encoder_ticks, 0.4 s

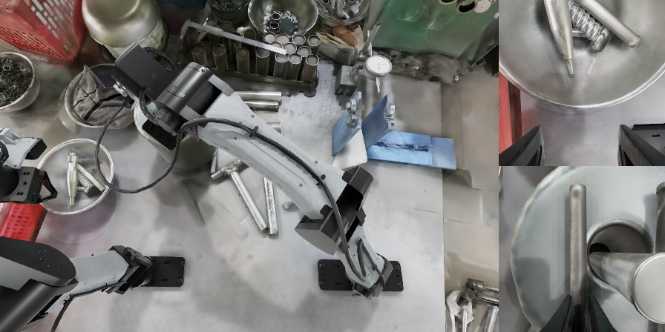R joints 56 128 137 -71 1 0, 300 172 218, 28 39 -88, 82 -57 1, 9. L joints 50 86 76 -81 0 51, 162 456 162, -1 -1 -100, -2 -100 1, 50. Camera 53 -2 730, 30 2 -95, 2 -100 -1
2683,3502,3612,1240,2059,2047,9,2613,3030,2918,1127,2046,2627,50

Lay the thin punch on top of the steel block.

2684,3519,3637,1240,2046,2047,0,2613,3030,2918,1127,2046,2627,50
